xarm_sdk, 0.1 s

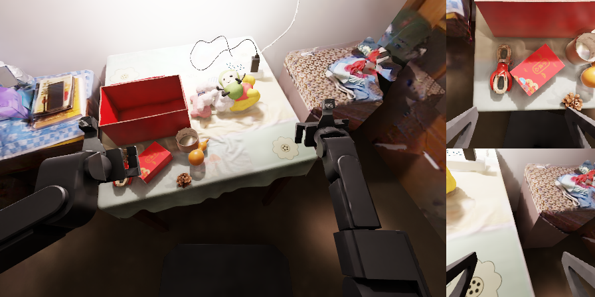R 609 -272 110, 84 -9 -53, -1 -99 16, 99. L 428 290 170, 49 11 -87, 23 -97 1, 99. Base. Camera 217 24 621, 50 0 -86, 1 -100 1
right.set_servo_cartesian([608.6, -271.6, 109.6, 163.4, -56.3, 13.5])
right.set_gripper_position(844)
left.set_servo_cartesian([428.2, 290.2, 169.8, 179.4, -29.9, 13.5])
left.set_gripper_position(845)
base.move(0.0, 0.0, 0.0)

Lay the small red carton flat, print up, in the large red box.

right.set_servo_cartesian([608.5, -271.8, 109.5, 163.4, -56.3, 13.5])
left.set_servo_cartesian([428.1, 290.2, 169.6, 179.5, -30.0, 13.6])
base.move(10.1, -1.7, -0.3)
